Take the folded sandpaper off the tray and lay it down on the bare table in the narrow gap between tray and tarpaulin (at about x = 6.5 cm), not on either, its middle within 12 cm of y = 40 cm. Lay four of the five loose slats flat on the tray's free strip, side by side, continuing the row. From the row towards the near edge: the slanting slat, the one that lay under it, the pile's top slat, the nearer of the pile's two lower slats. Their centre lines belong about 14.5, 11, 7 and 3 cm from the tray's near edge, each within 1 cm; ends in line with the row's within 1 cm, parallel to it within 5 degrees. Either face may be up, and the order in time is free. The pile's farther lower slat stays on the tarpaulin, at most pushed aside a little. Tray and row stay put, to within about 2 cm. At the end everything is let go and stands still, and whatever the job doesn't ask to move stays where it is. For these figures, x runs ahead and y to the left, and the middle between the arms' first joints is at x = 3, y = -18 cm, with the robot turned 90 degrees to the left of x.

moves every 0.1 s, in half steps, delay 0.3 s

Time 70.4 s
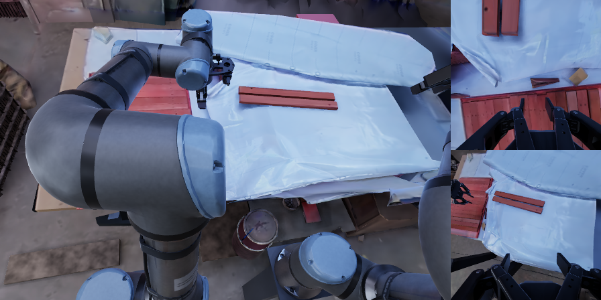C556 R630610374471592526592519533088 L497674413508599508507508401042

L706474549496508491500
L715476535496508491500
L714480520496508491500
L719482507494510491500
L715486498493510492500
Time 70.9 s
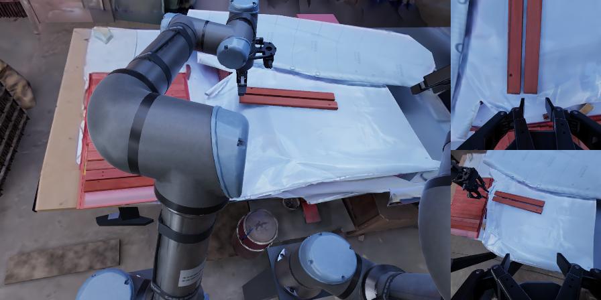C556 R630610374471592526592519533088 L530668425514599506502506400042

L695490488493508492500
L661494485495506495500
L618498484496504497500
L576500487
L542502493
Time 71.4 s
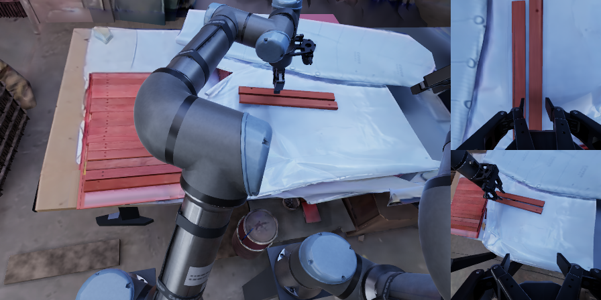C556 R630610374471592526592519533088 L561665426518598503497504400042

L521504496
L511504498
L504506499
L502506498
L502504498
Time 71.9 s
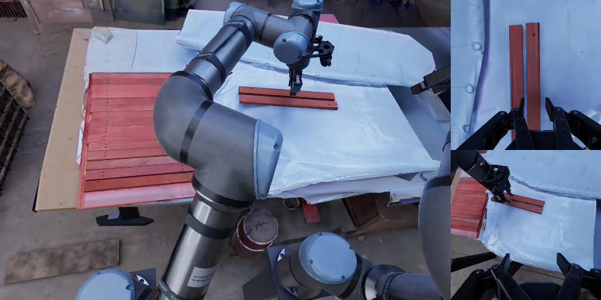C556 R630610374471592526592519533088 L572664425519598502496503400042

L500504500
hold
hold
hold
hold
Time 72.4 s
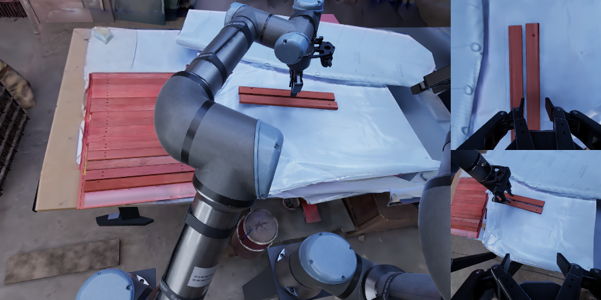C556 R630610374471592526592519533088 L573665425519598502496503400042

hold
L500510500499500504500
L500522500500500510500
L500534498499500514500
L500542498500500518500
L501546496500500520500
L500548498501500523500
L502546498501500516500
L502544498501500513500
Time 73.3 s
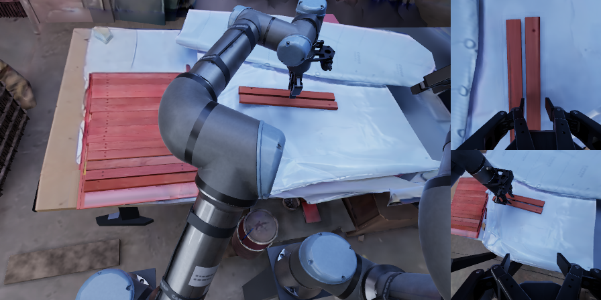C556 R630610374471592526592519533088 L573669425514599501496502400042

L502538498501500506500
L502532500
L502528500
L502524500
L502520500
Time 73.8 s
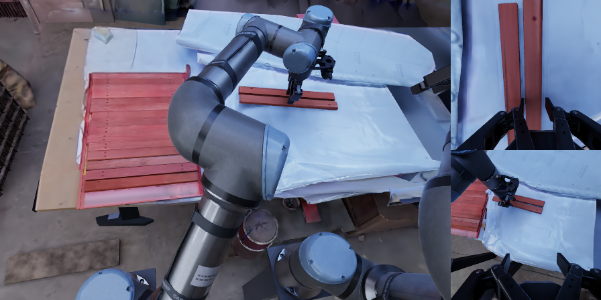C556 R630610374471592526592519533088 L573675424506600502496502400042

L502516498
L502514498
L502512498
L500510500
L500510500
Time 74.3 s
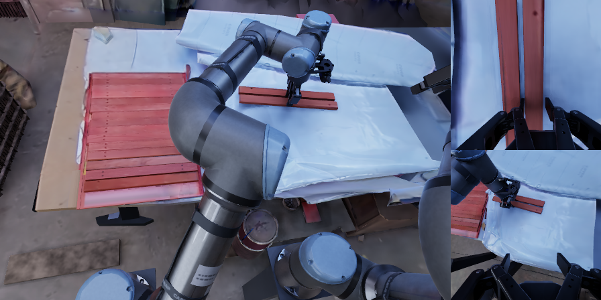C556 R630610374471592526592519533088 L573678425506600502496502400042

L500508500500500502460
L500506500500500502460
L500504500500500500460
hold
L502500498500500500465
